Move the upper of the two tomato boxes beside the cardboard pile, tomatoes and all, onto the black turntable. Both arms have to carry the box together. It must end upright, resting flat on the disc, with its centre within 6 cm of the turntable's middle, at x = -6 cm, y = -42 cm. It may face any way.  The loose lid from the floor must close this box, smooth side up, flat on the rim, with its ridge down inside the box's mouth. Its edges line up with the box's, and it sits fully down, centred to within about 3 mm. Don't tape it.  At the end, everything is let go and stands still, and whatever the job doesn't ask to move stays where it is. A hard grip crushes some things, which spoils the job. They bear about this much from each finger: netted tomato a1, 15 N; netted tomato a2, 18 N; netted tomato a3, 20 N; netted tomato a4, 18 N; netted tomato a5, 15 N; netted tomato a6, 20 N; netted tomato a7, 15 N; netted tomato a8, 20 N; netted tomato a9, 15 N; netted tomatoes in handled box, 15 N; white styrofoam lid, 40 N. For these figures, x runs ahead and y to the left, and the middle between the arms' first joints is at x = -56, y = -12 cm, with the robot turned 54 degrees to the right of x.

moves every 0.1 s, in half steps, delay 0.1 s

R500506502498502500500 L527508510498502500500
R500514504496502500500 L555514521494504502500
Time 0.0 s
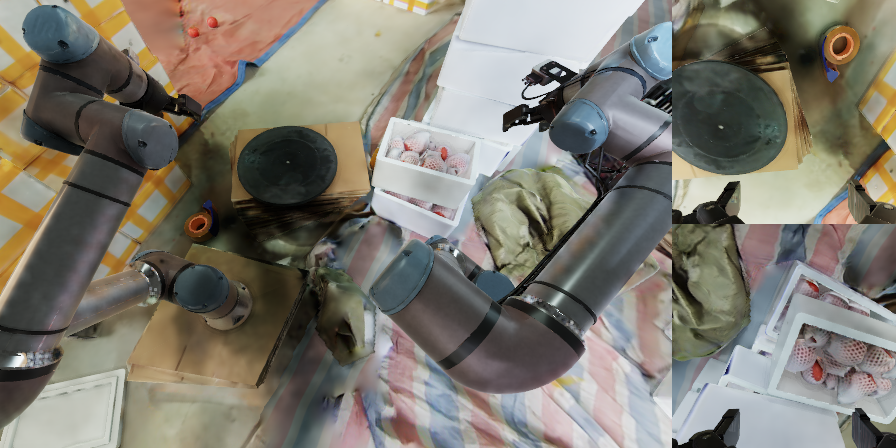C562 R619629388500589546400500501088 L406626390502588547400501502087

R499524508494504502500 L599526536490506503494
R501532510492506501500 L636536549486508503494
R501540514488508503493 L666542560484510505491
R501546516486508503493 L685548567482512505490
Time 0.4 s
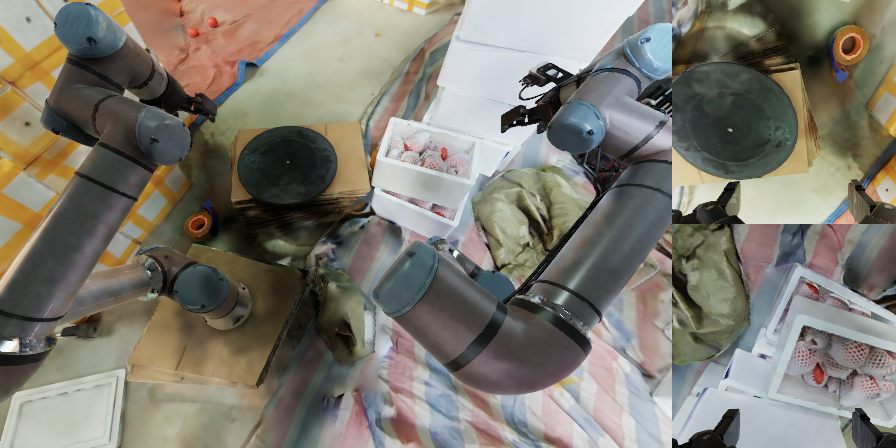C562 R619631388501590544400499503088 L415629394503590543400501504086

R500554520484510503488 L697550570480514504490
R500560522482512503488 L703552573480514504493
R500566524482512503490 L707552573480514504491
R500570524480514502490 L709554573480514504493
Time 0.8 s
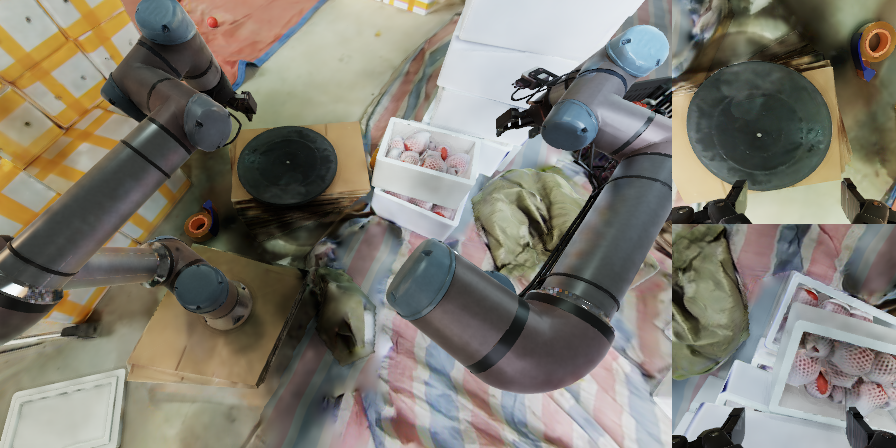C562 R620637391501593538400498507078 L438635402503593536400499509077

R500574524480514502490 L709554573480514504491
R500574526478514504491 L709554573478514504493
R500576526478514504490 L709554573478512504491
R500576526478514504491 L709554573478512504492
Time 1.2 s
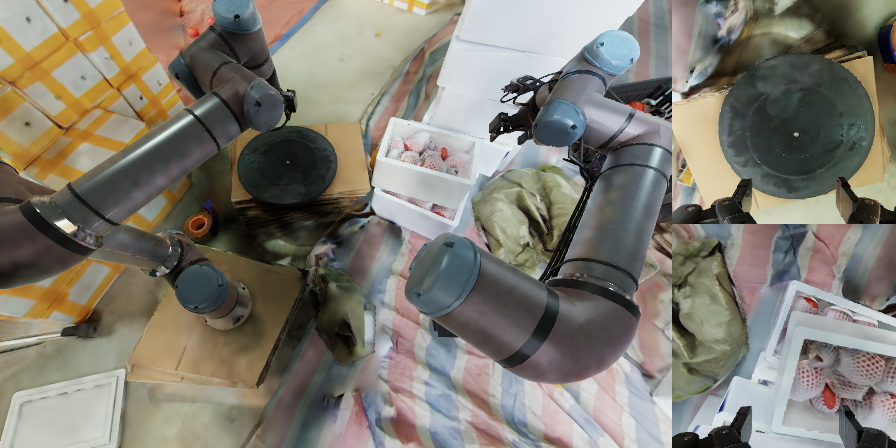C562 R620646393502595530401498513069 L463641411503596527401499515070

R500576526478514504490 L709556573478512504491
R500576526478514502490 L709556573480514504493
R500576526478514502489 L709556573480514504490
R500576526478514502490 L709556573480514504493
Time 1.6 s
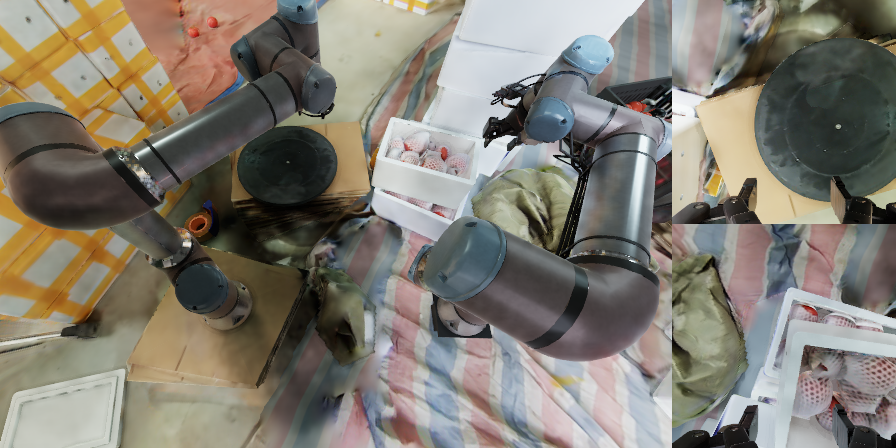C562 R620655397502598520402498519059 L488648420502598518402499521063

R500574526478514502491 L707558573480514504491
R500570526480514502491 L707560575480514504492
R500566524480514502492 L705566573480512504490
R500562522482512503492 L703570573480512504492
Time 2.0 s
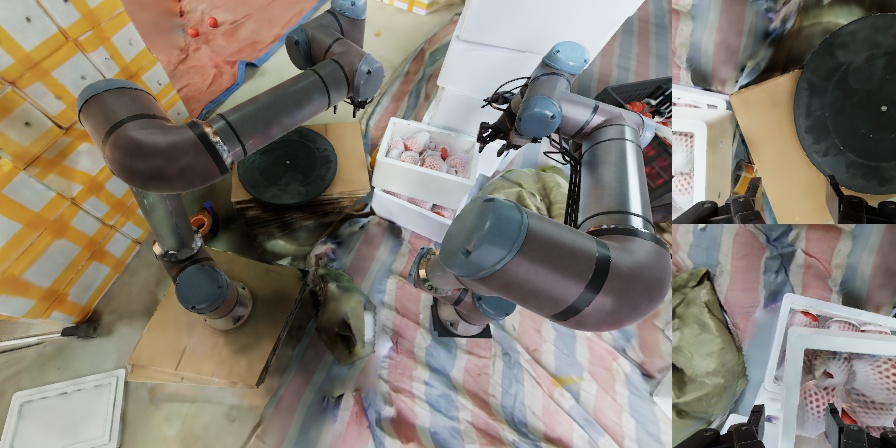C562 R620664399501599511403499525050 L512654429501600509404499526055

R500554520484510503493 L695586570484510503488
R501548518486510503494 L685600565486508503490
R501542516488508503495 L656604555490506501489
R499536514490508501500 L629604545494504502491
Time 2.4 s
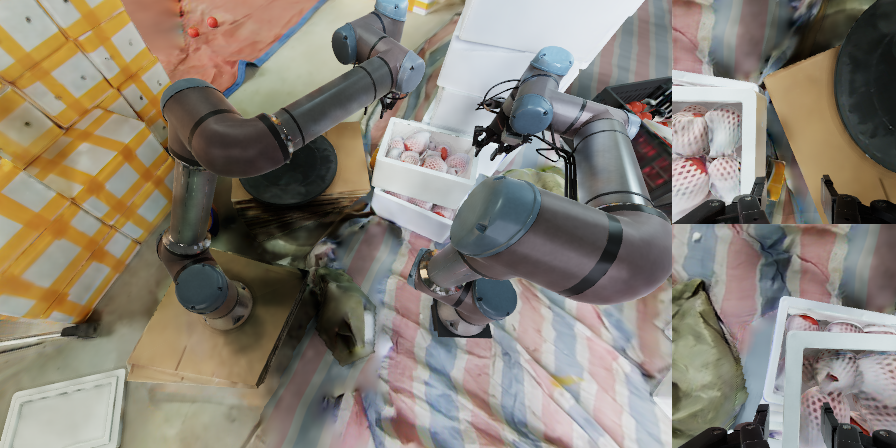C562 R620671402500600504404499530043 L536663438500600502405499531047

R499524510492506501500 L586578529496502500494
R499516508 L555554519
R500508506 L529530510
R500504502 L516516505
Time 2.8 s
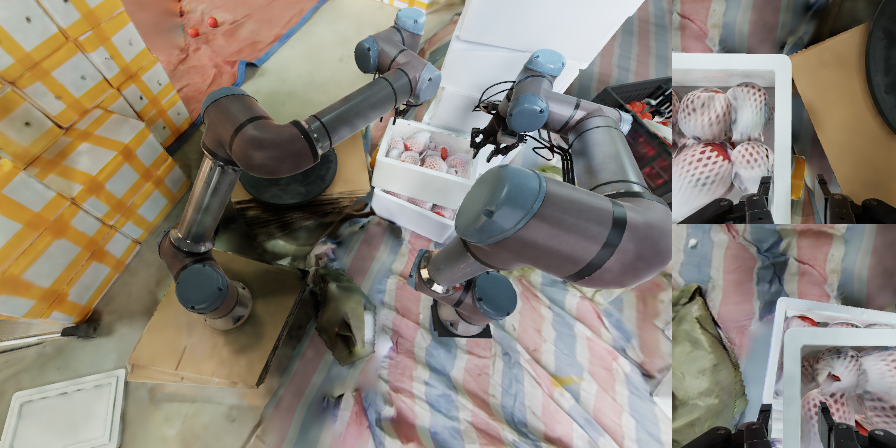C562 R620675403500600500405500532039 L548673442500600500405500532039

L508508503
L506504500
L504502500
hold
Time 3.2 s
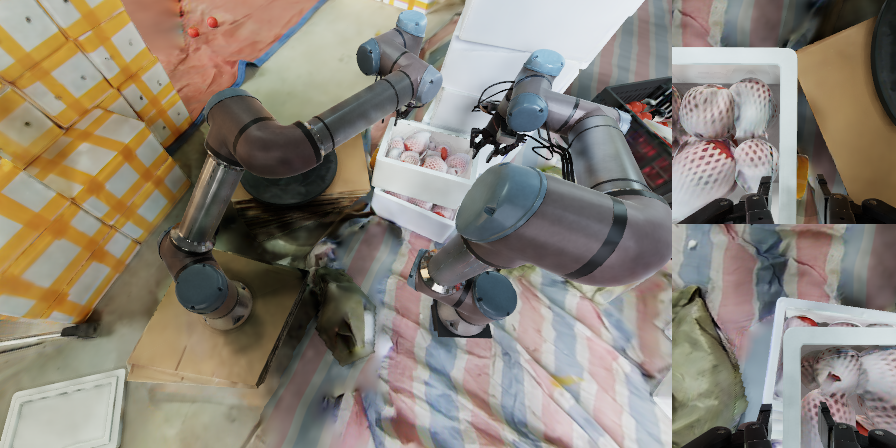C562 R620675403500600499405500533039 L549675443500600500405500532039

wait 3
R500526500 L502526500
R502552500 L504552500
R502576500 L504576500
R502592500 L504592500
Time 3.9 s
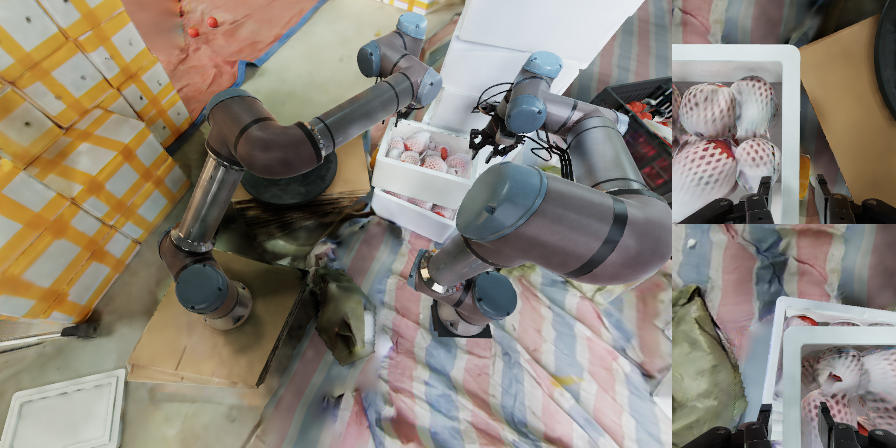C562 R620677403500600500405500533039 L550677443500600500405500532039

R502584498 L502584500
R500570498 L500572500
R500552498 L500554500
R500538498 L498540500
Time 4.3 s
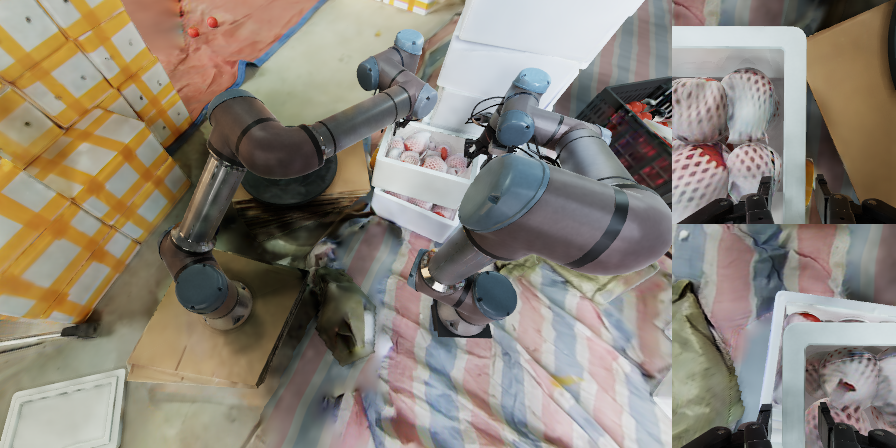C562 R620687403500600500405500532039 L550687443500600500405500532039

R500526498 L498526500
R500518500 L498518498
R502512500 L498512498
R502508500 L498508498
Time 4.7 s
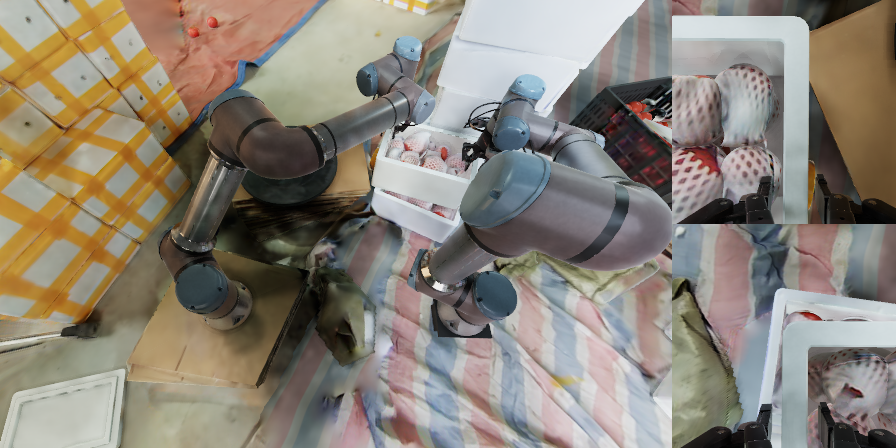C562 R620690403500600500405500532039 L550690443500600500405500532039

R500504500500500500461 L498504500500502502461
R500502498500500500461 L498502500500502502461
R500500498500500500461 L498500500500502502461
hold
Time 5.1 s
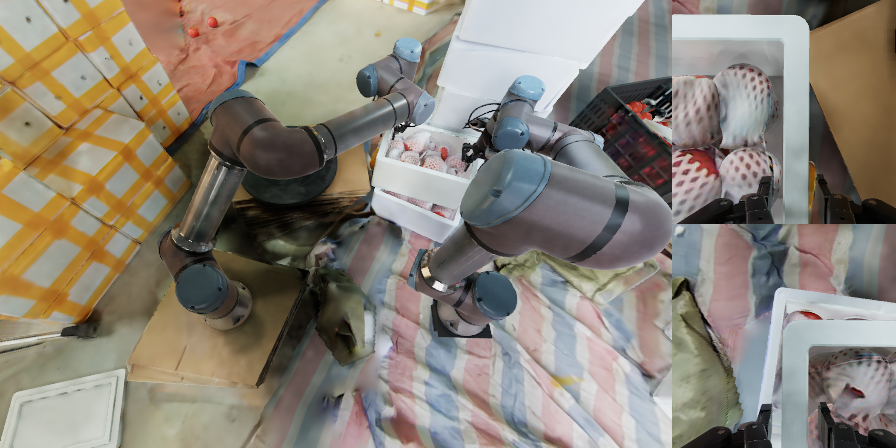C562 R620691403500600500405500532032 L550691443500600500405500532035

R500500498500500500475 L500498500500500500470
R498500500502500500480 L500498500500500500480
R498500500502500500480 L500498500500500500480
R500500500500500500480 L500498500500500500480
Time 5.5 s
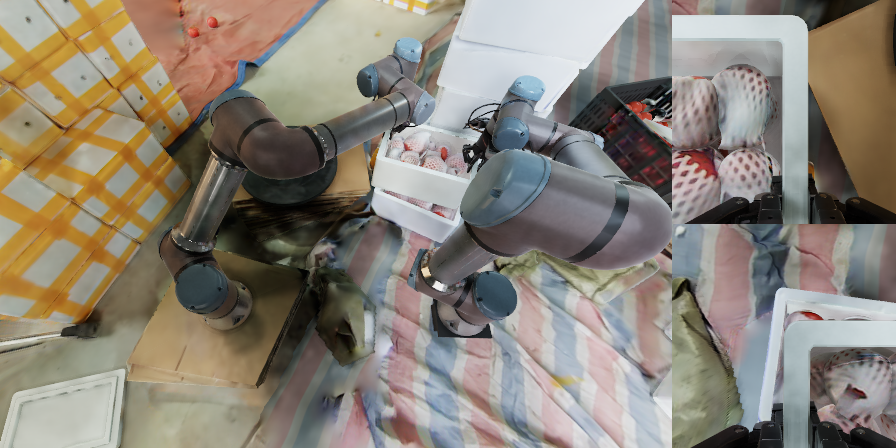C562 R620691403500600500405500533020 L550691443500600500405500532020

hold
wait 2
R498474498 L500474498
R497450494 L498450494
R497414492 L497414492
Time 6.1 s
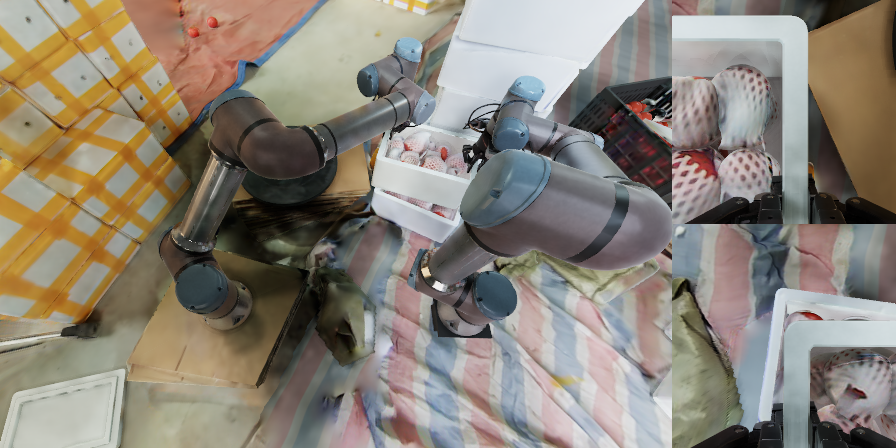C562 R620691403500600499405500533020 L550691443499600499405499533020

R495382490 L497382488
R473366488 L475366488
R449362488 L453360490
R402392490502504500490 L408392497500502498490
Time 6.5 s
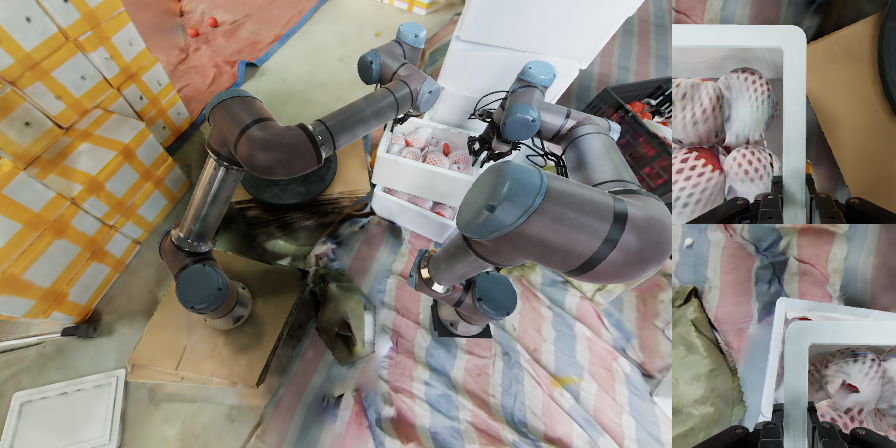C562 R619679402500600499405500532018 L549679441499600500405499533017

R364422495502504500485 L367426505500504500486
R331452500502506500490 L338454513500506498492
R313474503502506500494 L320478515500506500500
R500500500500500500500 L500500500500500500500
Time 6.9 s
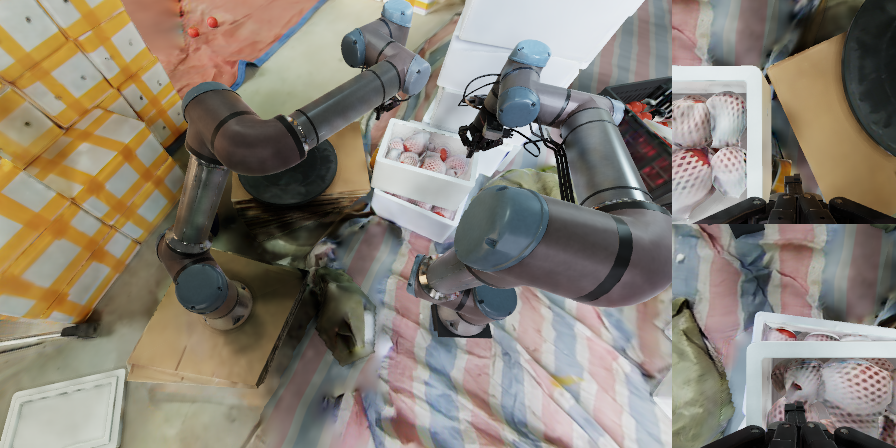C562 R604668401500600499406500534001 L536668442500600500406500534000

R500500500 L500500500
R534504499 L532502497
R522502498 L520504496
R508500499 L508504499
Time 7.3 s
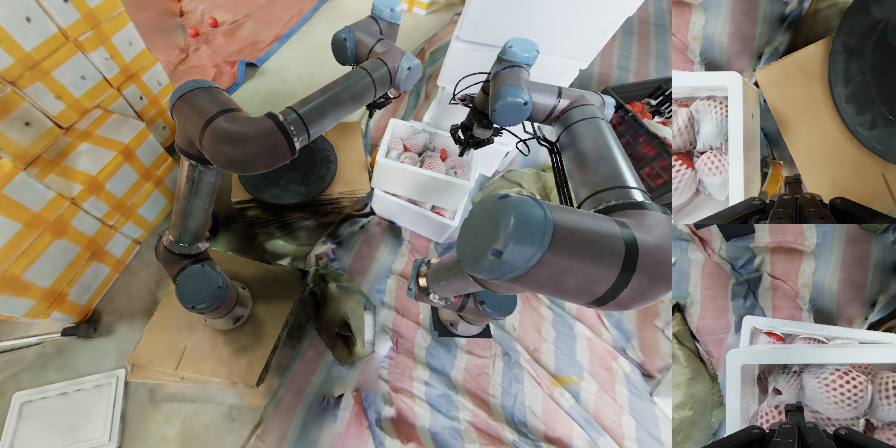C562 R601668401500600500406500534001 L532667442500600500406500534000

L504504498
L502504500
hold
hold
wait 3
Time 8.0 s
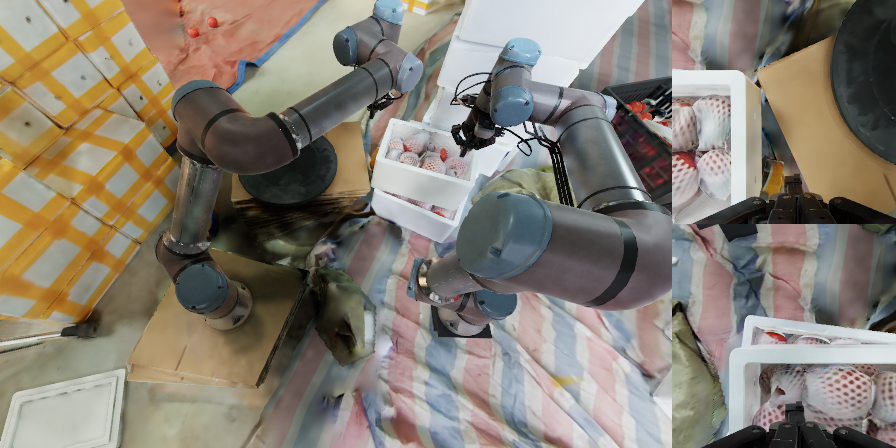C562 R602668401500600499406500534001 L533668442499600500406500534000

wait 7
R522510502500502500514 L520508500500502500514
R542518501500500500511 L540518497500502500511
R566528503500500500525 L564528497500500500525
R582538501500500500525 L581536497500500500525
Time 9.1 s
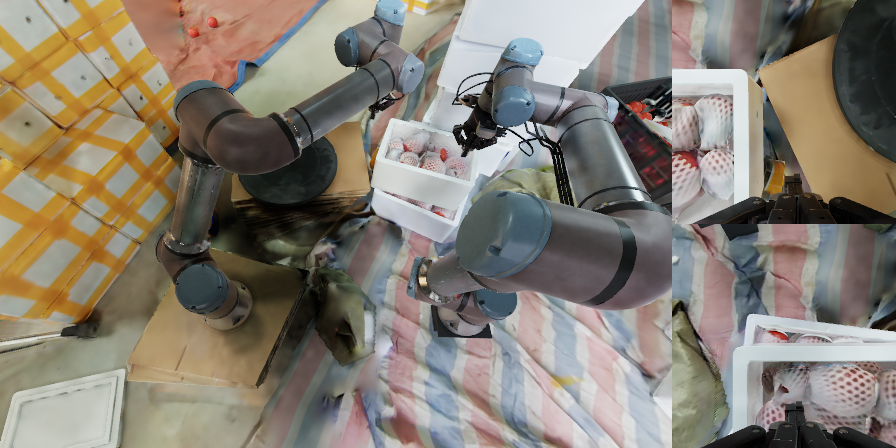C562 R604668401500600500406500534007 L535669442500600500406500534003

R590548501500500500525 L587546497500498498530
R592554502500498500525 L589552495500498498524
R574568500500498500516 L571566496500498498521
R554578500500498500514 L552576496500500500514
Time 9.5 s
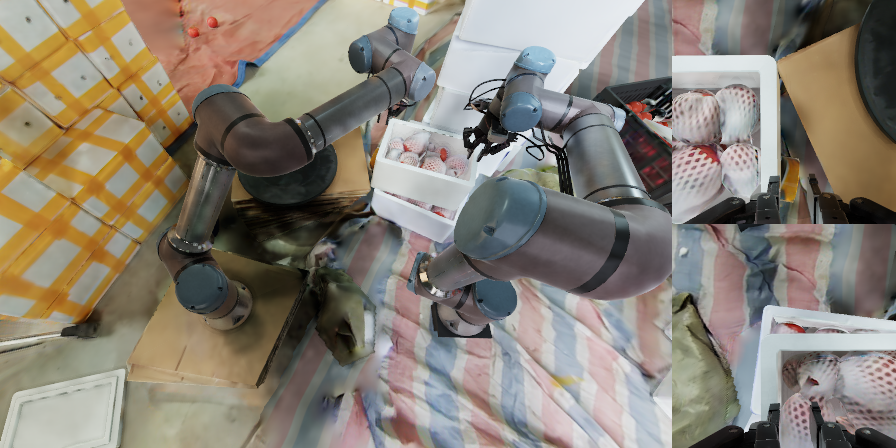C562 R614673402500600500406500534031 L544674442500600500406500534028

R534586499 L532584499500500500508
R518590499 L518588497
R510580499 L508578499
R504568498 L504566498
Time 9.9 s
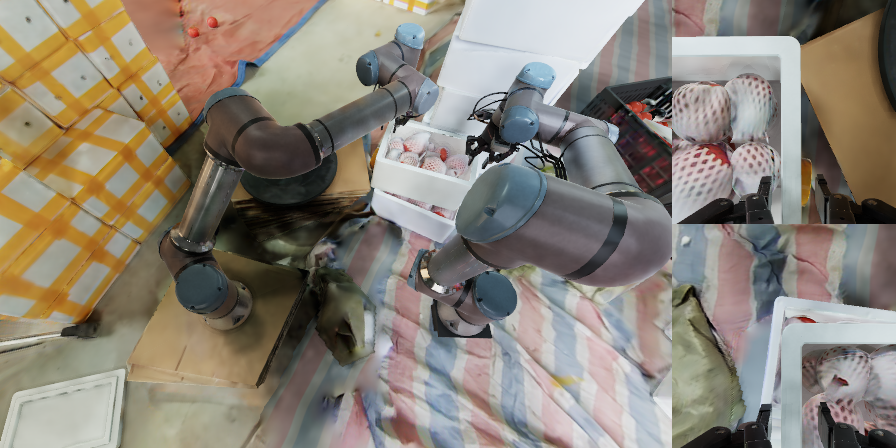C562 R619683402500600500406500533040 L550683442500600500406500533039

R502552498 L502550498
R500538498 L500538500
R500528498 L500526500
R500520498 L500518500
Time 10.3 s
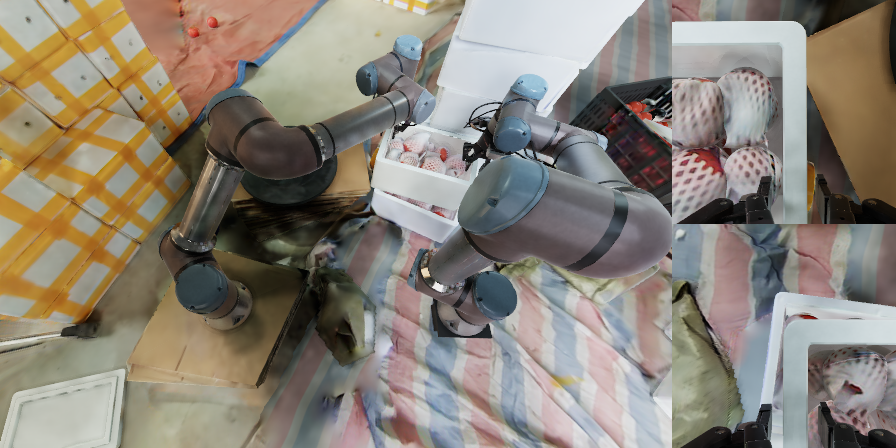C562 R619689402500600500406500533040 L550689442500600500406500534039

R500514500 L500512500
R500510500 L500508500
R500506500500500500461 L498506500500500500461
R500504498500500500461 L498502500500500500461
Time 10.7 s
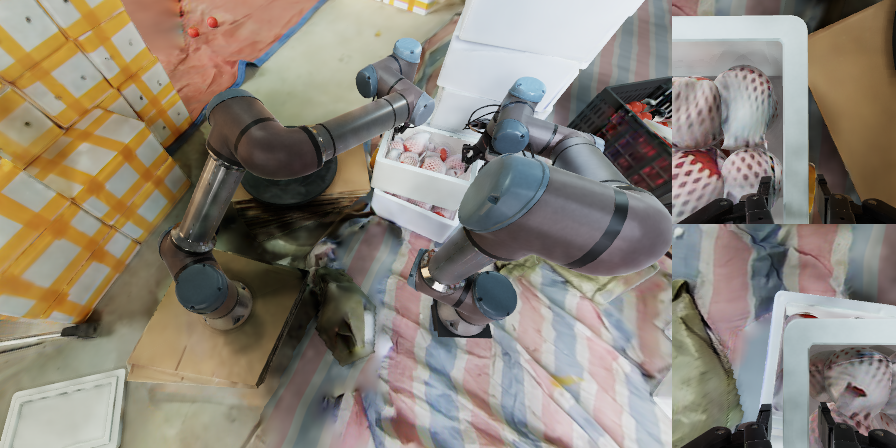C562 R619690402500600500406500533040 L550691442500600500406500534039

R500504498500500500461 L498500500500500500461
R500502498 L500496500
R500500500500500500475 L498496500500500500469
R500500500500500500480 L500496498500500500480
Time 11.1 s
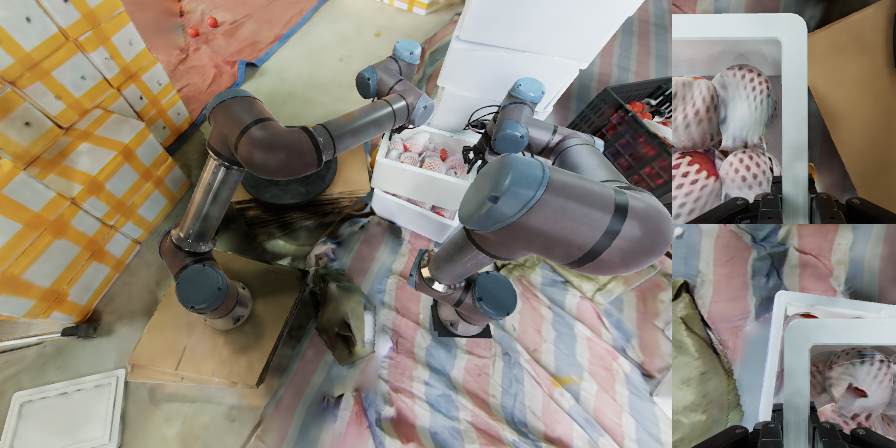C562 R619691402500600500406500533020 L550691442500600500406500533020

R500500500500500500480 L500496498500500500480
R500500500500500500480 L500496498500500500480
L500496498
L500496498
L500496498
L500496500
L500496500
L502496500
L502496500
L502496500
L502496502
R498474496 L500470498
R497446494 L498444496
R493408489 L497404492
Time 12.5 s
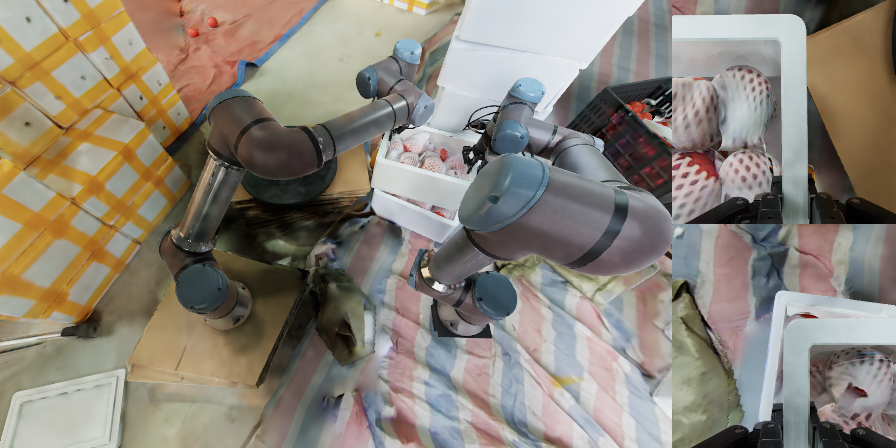C562 R619691401500600500406500533020 L549691441499600499406499533020

R493372489 L495370490
R463362489500502500490 L467360491
R431362488 L436360495
R382394494500504500490 L389392505500504498490
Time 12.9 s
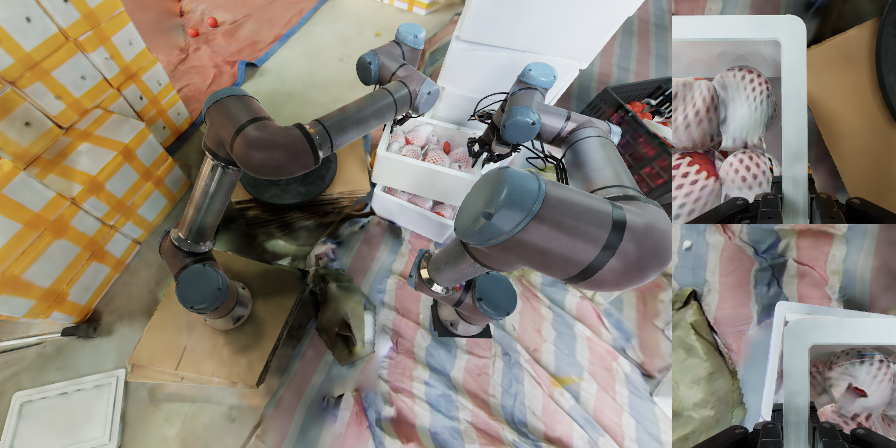C562 R618678400500600500406500533020 L548679440499600499406499533020

R344426499 L352424514
R313456505502506500490 L324456520500506498490
R297474507502506500490 L308476522500506498490
R287484509502506500490 L299486526502506498490
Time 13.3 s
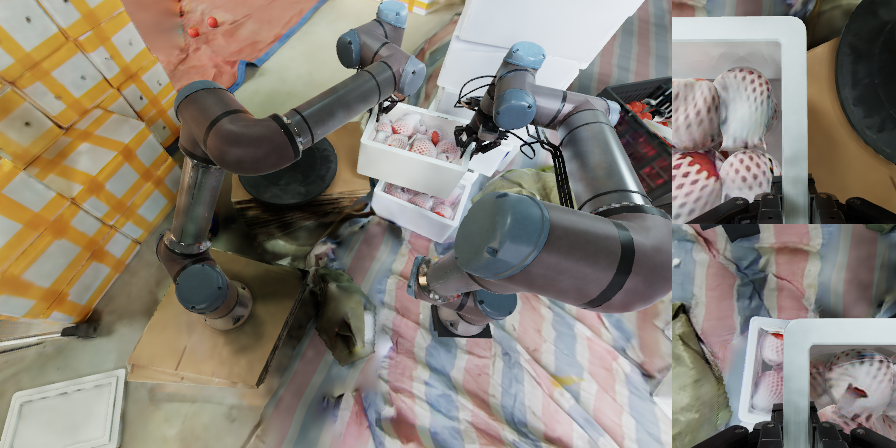C562 R601669400500600499406500535020 L532668441499600499406500535020

R283490508502506500490 L295492525502506498490
R280494510500508500490 L295494527502508498490
R280494510502508500490 L293494527502508498490
R278494510500508500490 L293494527502508498490
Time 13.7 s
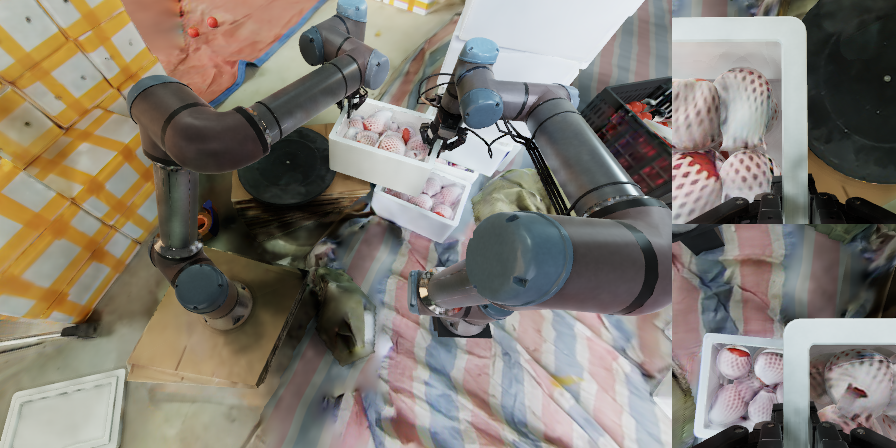C562 R576668401500600499407500538020 L508668444499600499407500537020

R278494510502506500490 L293494527502508498490
R278494510502506500490 L293496527502506498490
R278496510502506500490 L293496527502506498490
R278496510502506500490 L293496527502506500490
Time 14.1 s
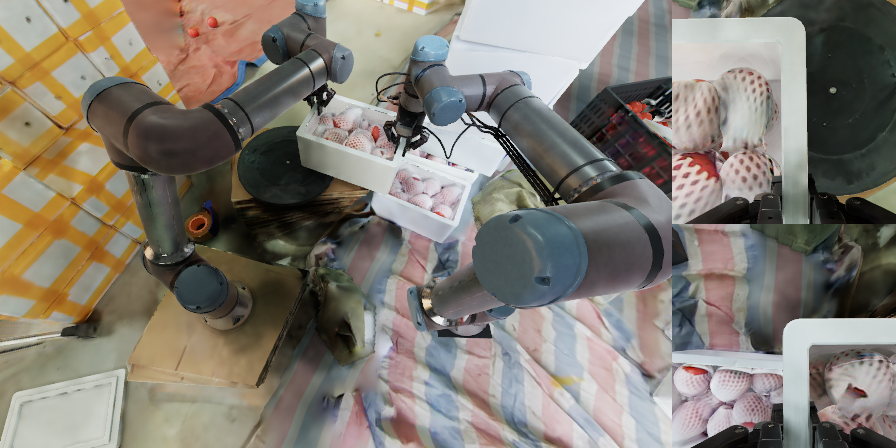C562 R550668402500600499408500540020 L483668447500600499408500540020

R276496510502506500490 L293496527502506500490
R276496510500506500490 L293496527502506500490
R276496510500506500490 L293496527502506498490
R278496510500506500490 L295496527502508498490
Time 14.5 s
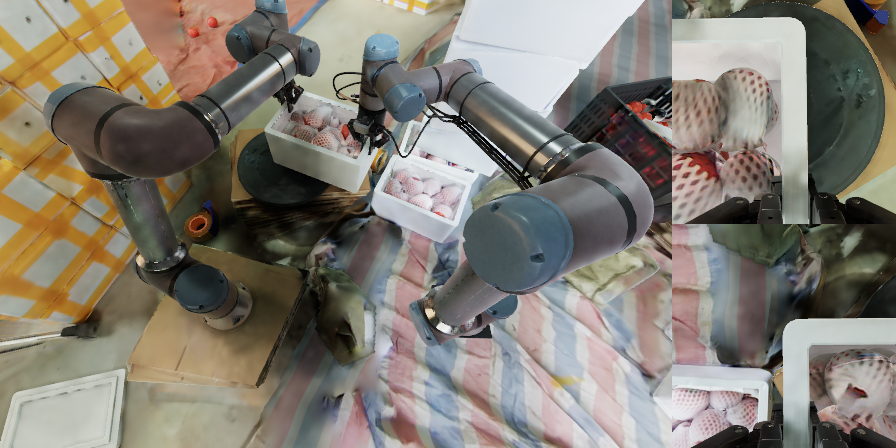C562 R523668404500600500410500543020 L457668450499600499409500542020

R280496510500508500490 L297496528502508498490
R309516506502506500490 L325516524500506498490
R339536505 L352536520
R387556503 L399556514
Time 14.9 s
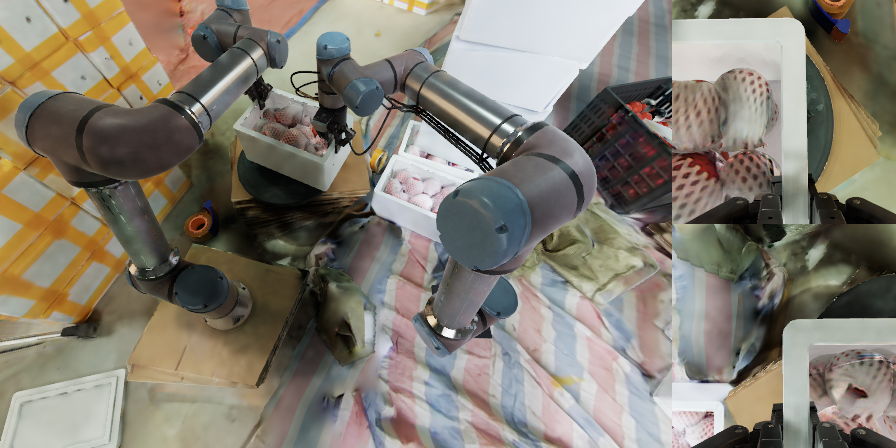C562 R498668405501600499411501545020 L434668453500600499411500545020

R430570502 L437572509
R460564503 L467568507
R478554502 L486560505
R488536501 L494542503
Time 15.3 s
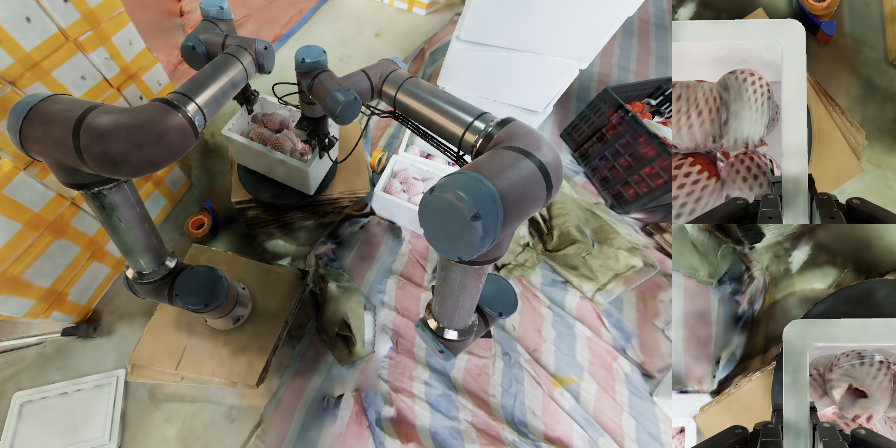C562 R488676405501600500411501546020 L424675454500600499411501546020

R492522501 L498526504
R494512500 L500514502
R496506500 L502508502
R496506500 L504504502
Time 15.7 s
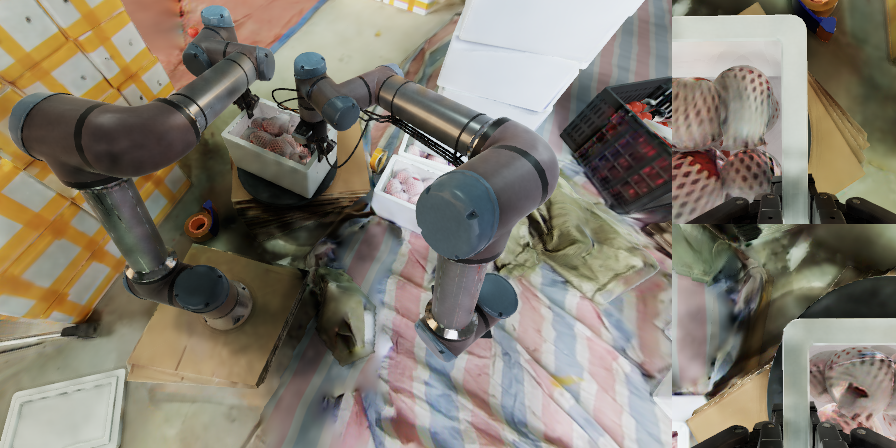C562 R487679405500600500411500546021 L423679454500600499411500545020

R498504500 L504502502
R498504500 L504502502
R498504500 L504502502
R498504500 L504502502
R498504500 L504502502
R498502500 L504502502
L504500502
L504500502
hold
L504500502
R498502500498500500517 L504500502502502500516
R498502500498500500517 L504500502502502500516
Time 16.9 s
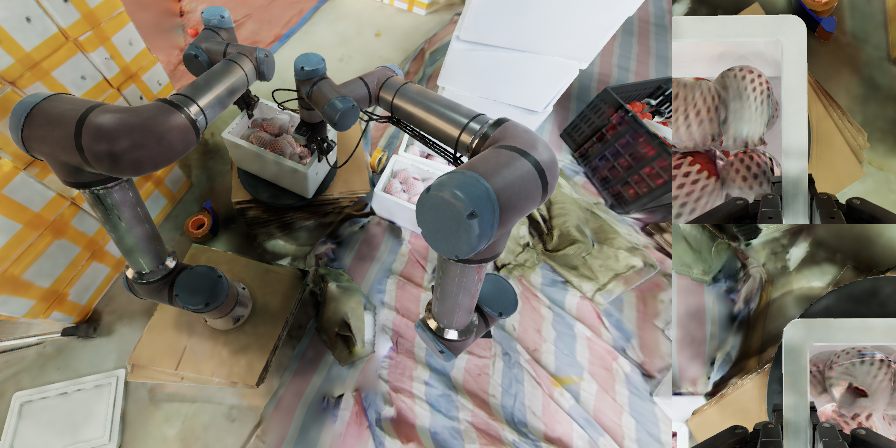C562 R487679405500600501411500546020 L423679454500600499411500545020

R498502500498500500517 L504500502502502500516
R498502498500500500517 L504500502502502500516
R498470500500500500510 L504468502500500500516
R498436500 L500438502
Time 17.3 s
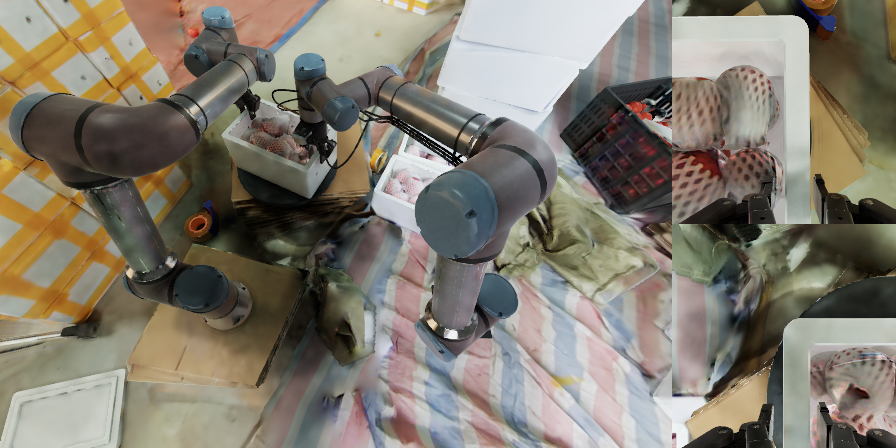C562 R487680405500600500411500546038 L423679454500600500411500546036

R497402492503500506500 L489402489500494500500
R495374484507500513500 L480374478500486500500
R489384459516500529500 L443388437500464500500
R485402441522500544500 L410410400502442500500
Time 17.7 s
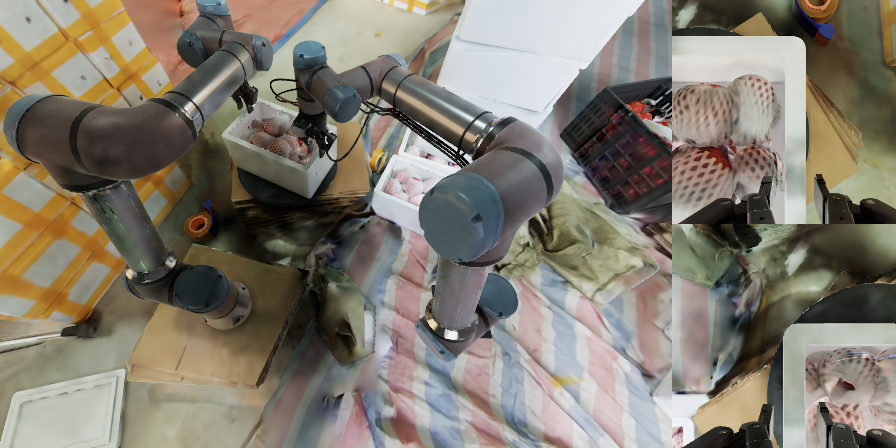C562 R486671405498600501411498546037 L423670453500600499410500544037

R480430424528500554500 L380442368502424500500
R479454416531500561500 L362468344500410500500
R477470412533500563500 L351484331500404500500
R477478410533500565500 L346492325500400500500
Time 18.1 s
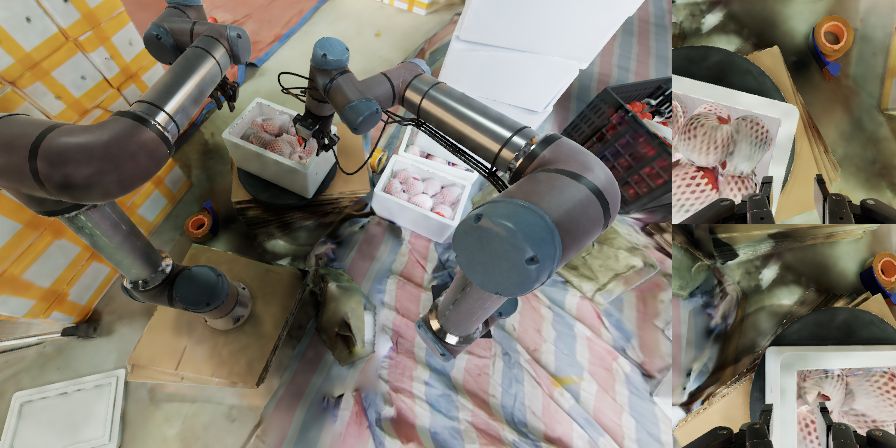C562 R484661397478597511414476545037 L410661439500600500401500517037

R477482408533500565500 L346496321500398500500
R479484408533500565500 L346498321500396500500
R480484406533500565500 L346502319500394500500
R480484406533500565500 L348504317500392500500
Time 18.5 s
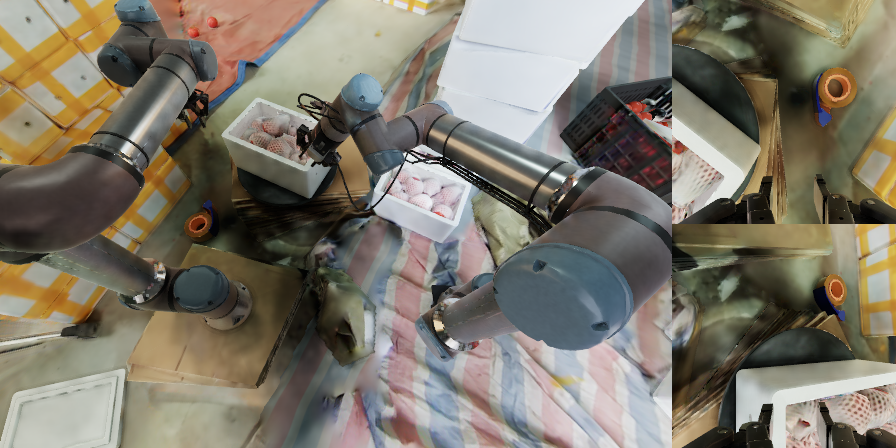C562 R481659386454585524424448539037 L391660418500600500403500475037

R480484406533500565504 L351508315500390500500
R482484406533500565500 L353512313500386500500
R482484404533500565505 L357518310500382500495
R482484402533500565505 L361524306500378500495
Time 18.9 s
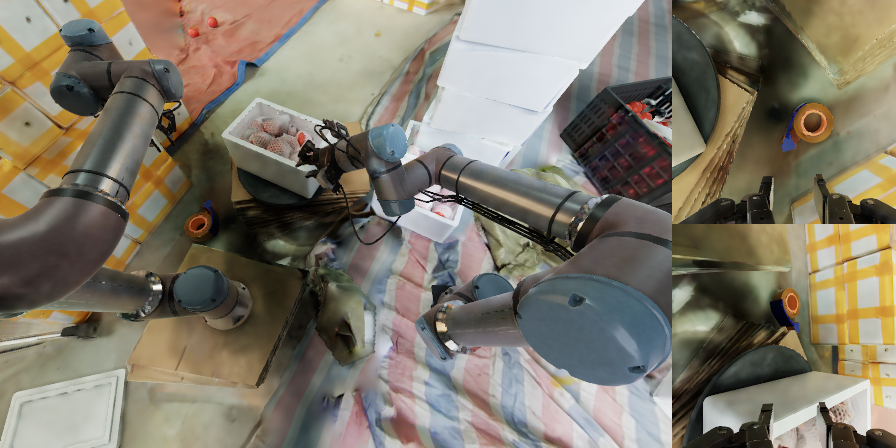C562 R478658376433566535442425531039 L373660396500600500424500435037

R482484402533500565500 L372532303500370500495
R482486402533498565500 L380540302500364500490
R482484402533498565500 L390548302502358500500
R484484400533498565500 L398552303502354500500
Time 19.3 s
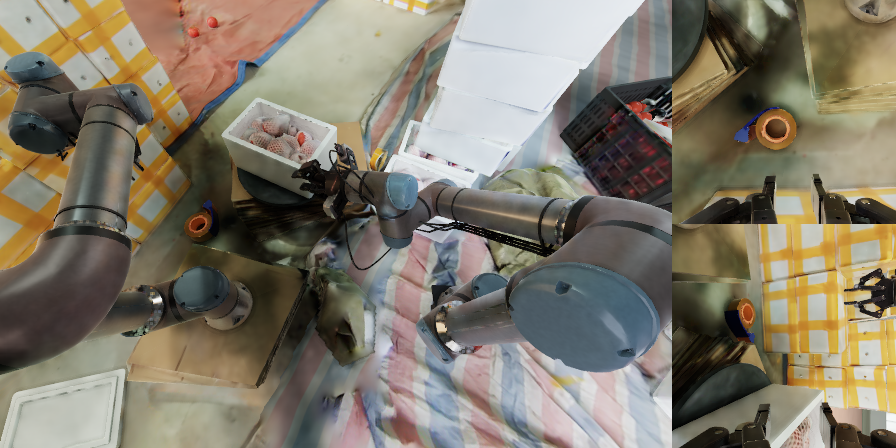C562 R476656365419540542465408519042 L356664372500600500468500405032

R486484403531500563500 L405556306502352500500
R486484405531500561500 L413558306500352500504
R492488427522500546500 L421558309500352500505
R496492450515500531500 L429558312500352500505
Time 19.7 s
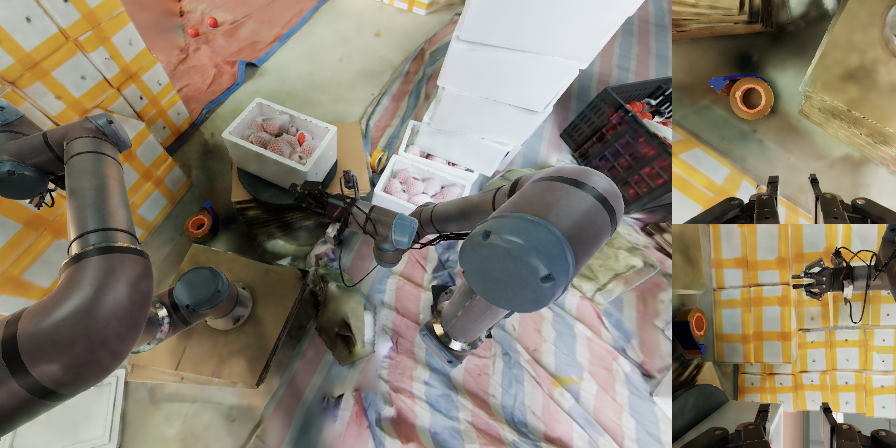C562 R473654354412512546490401506042 L345670349500600500528500404027

R498496470509500519500 L437558312500352500505
R499498484503500508500 L445558313500352500500
R501500492 L457558312500352500500
R500500494 L465558311500350500500
